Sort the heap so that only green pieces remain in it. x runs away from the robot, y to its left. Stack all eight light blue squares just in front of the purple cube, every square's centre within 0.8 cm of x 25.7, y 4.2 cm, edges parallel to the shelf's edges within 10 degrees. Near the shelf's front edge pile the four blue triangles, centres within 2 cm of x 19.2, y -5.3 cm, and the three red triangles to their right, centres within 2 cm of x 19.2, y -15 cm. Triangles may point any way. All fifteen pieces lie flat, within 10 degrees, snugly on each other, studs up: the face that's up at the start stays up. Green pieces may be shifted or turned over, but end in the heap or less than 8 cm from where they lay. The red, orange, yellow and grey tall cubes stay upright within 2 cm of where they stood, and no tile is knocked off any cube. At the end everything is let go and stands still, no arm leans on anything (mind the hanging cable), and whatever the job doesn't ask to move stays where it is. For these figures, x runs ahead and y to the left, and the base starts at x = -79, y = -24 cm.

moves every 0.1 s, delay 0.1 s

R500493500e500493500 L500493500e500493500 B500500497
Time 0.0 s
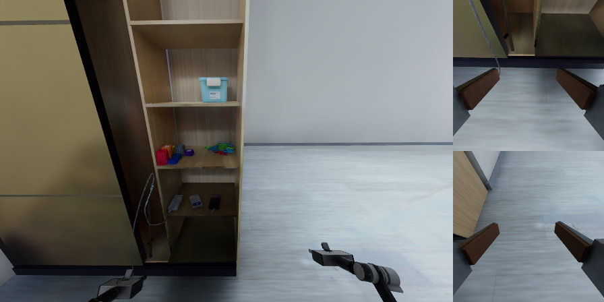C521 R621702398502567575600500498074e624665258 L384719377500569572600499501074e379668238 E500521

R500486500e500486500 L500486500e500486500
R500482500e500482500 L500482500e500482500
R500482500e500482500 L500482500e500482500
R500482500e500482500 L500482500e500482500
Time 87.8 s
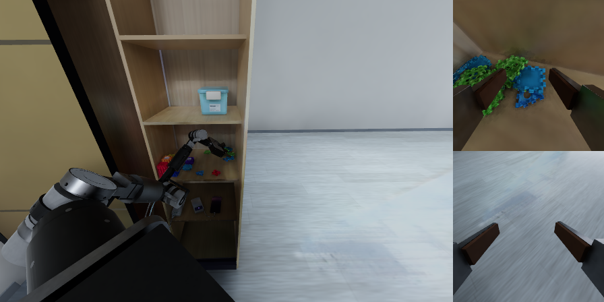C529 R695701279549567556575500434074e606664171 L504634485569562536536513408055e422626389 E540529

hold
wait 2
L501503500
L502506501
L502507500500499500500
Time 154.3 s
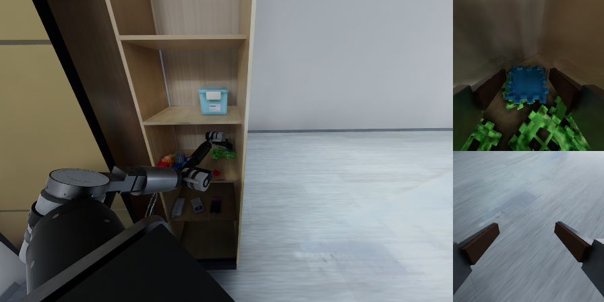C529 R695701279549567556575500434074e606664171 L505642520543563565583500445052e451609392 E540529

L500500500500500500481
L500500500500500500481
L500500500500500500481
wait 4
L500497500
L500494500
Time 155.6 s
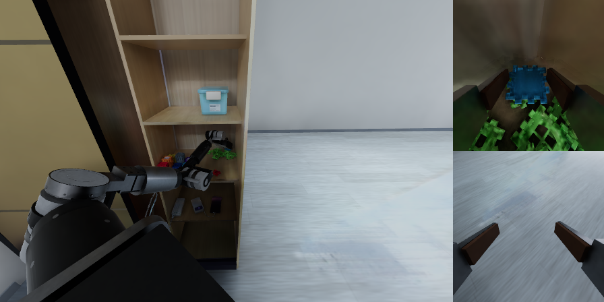C529 R695701279549567556575500434074e606664171 L504639520543563565583501445049e451610391 E540529

L483489480499494500490
L476493472499491500487
L478495473499492500487
L481497476499493500487e497523485
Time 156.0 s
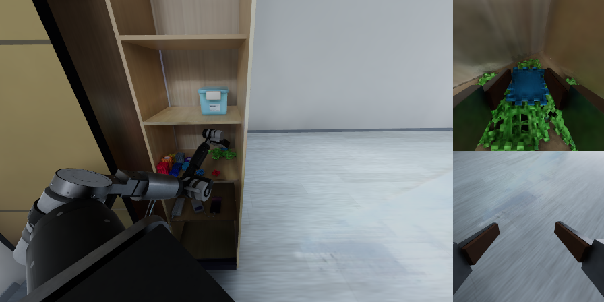C529 R695701279549567556575500434074e606664171 L496634511536564568588500453043e452619385 E540529

L487498484500495500490e496515490
L493499490500498501490
L496499495
hold
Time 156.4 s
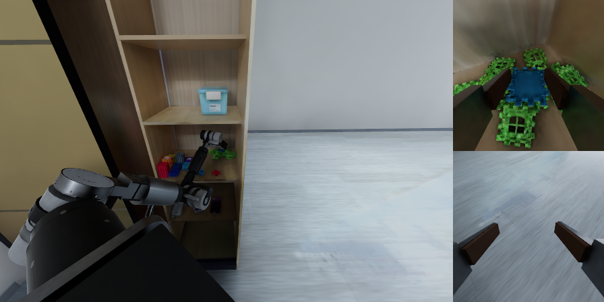C529 R695701279549567556575500434074e606664171 L491633504531565569591501459043e451626381 E540529

hold
hold
L500496500
L500493500
L500491500
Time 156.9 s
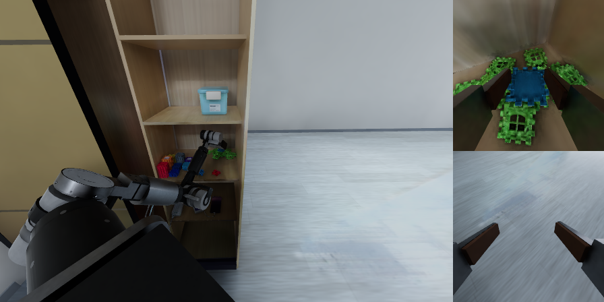C529 R695701279549567556575500434074e606664171 L491632504531565569591501459043e451626380 E540529

L500491500
L487495485499495500490
L475499471499490500490
L471502466499489500490
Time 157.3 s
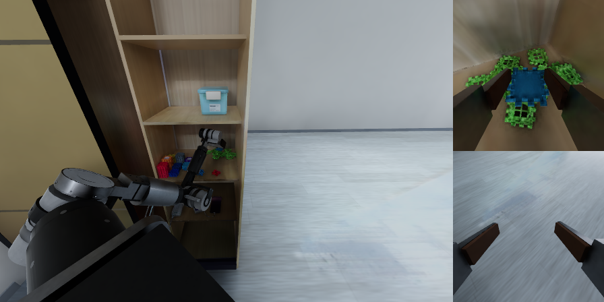C529 R695701279549567556575500434074e606664171 L485629498525566571594500466043e452629377 E540529

L470502463499489501490
L470502463499489501490
L469502463498489500490
L469502463498489500490
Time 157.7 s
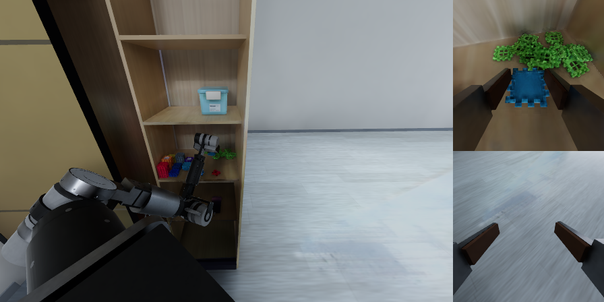C529 R695701279549567556575500434074e606664171 L473630483513567573598501481043e454637368 E540529

L469502462499489501490e499517479
L469502463499489501490e499515479
L468502462499489500490
L463502474501494500490
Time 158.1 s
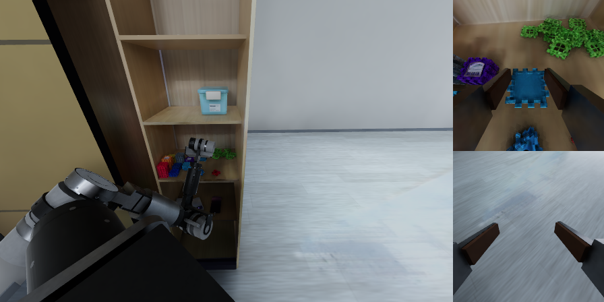C529 R695701279549567556575500434074e606664171 L458631467500569572600502498043e454644359 E540529

L458502488503498500490
L458501495504500500490
L462501500504502500490
L473501501e490504497
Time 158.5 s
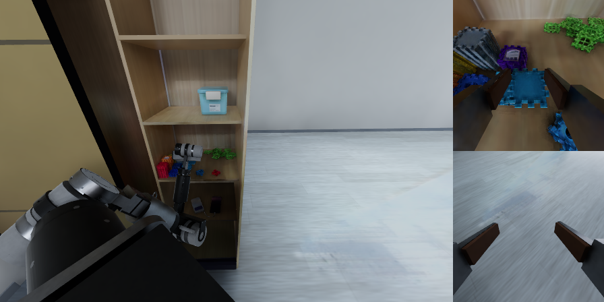C529 R695701279549567556575500434074e606664171 L441631462499566575600501501043e447649355 E540529

L484501500501501501490e500501497
L494503500
L498506500
L500506500
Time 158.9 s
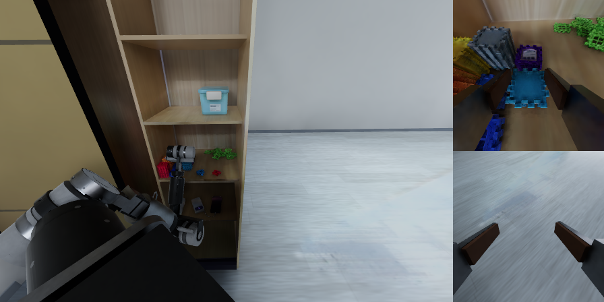C529 R695701279549567556575500434074e606664171 L435633462499564577600502499043e445651353 E540529

L500504500e509499495
Le509498496
hold
hold
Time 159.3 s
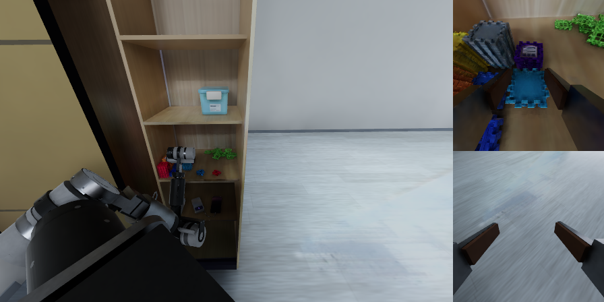C529 R695701279549567556575500434074e606664171 L435634462499564576600502499043e446651352 E540529

hold
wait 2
L500500500500500500514
L500500500500500500505
hold
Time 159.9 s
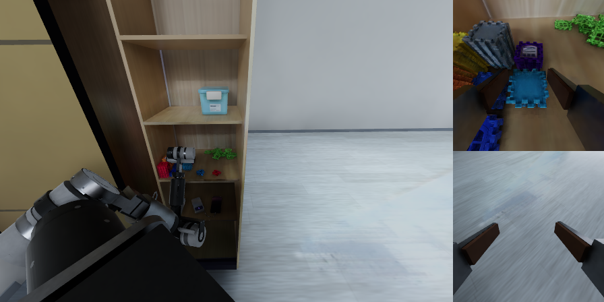C529 R695701279549567556575500434074e606664171 L435634462499564576600502499050e446651352 E540529

hold
hold
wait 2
L500496500
L500492500
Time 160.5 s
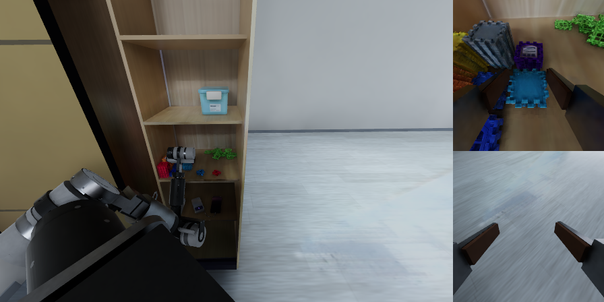C529 R695701279549567556575500434074e606664171 L435634462499565576600502499047e447651352 E540529

L500490500
L500491500e511493504
L512489500499499500500e522488504
L525487499498498499500
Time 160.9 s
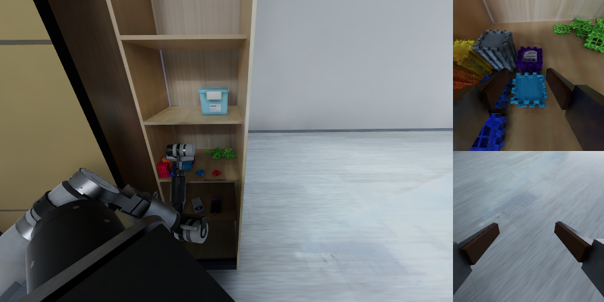C529 R695701280549567556575500434074e606664171 L436630462499565576600502500047e450648354 E540529

L540491499496498499500
L550496499495497500500
L537489489492490498512
L520482479488483497512
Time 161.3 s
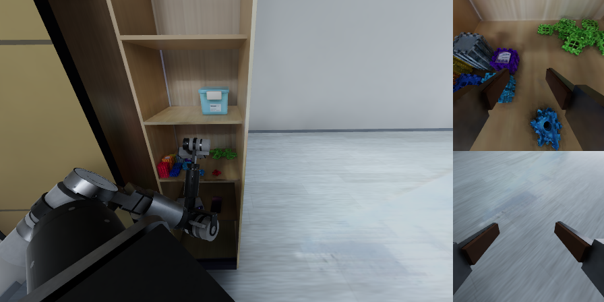C529 R695701279549567556575500434074e606664171 L452627460494571571600502507052e463640356 E540529

L514479481489483496514
L509481482490484496511e515472518
L505487487494489497507e504483515
L502491494497494499500
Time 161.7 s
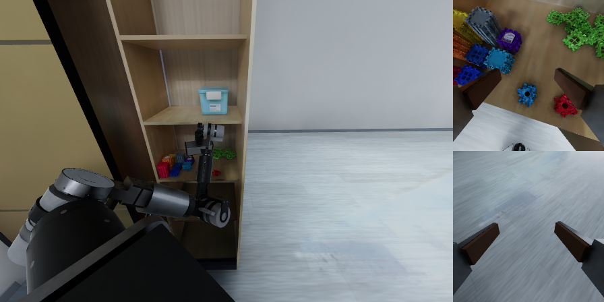C529 R695701279549567556575500434074e606664171 L457620451482582555595500531071e474627362 E540529

L501496497498497499500
hold
hold
hold
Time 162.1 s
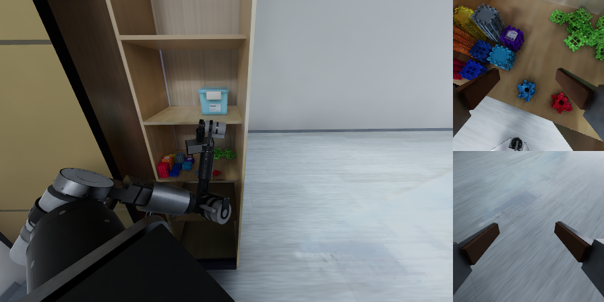C529 R695701279549567556575500434074e606664171 L457619450481583552594500534073e475625363 E540529

hold
hold
hold
hold
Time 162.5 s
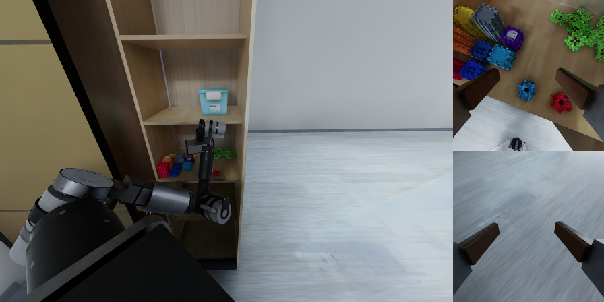C529 R695701279549567556575500434074e606664171 L457619450481583552594500534073e475625363 E540529

hold
hold
hold
hold
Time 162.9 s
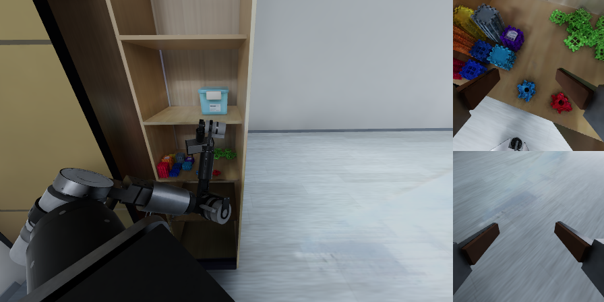C529 R695701279549567556575500434074e606664171 L457619450481583552594500534073e475625363 E540529

hold
hold
hold
hold
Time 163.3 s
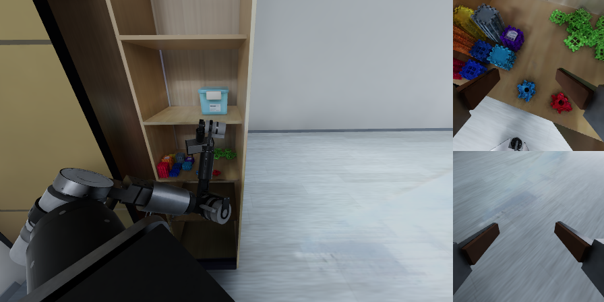C529 R695701279549567556575500434074e606664171 L457619450481583552594500534073e475625363 E540529

done
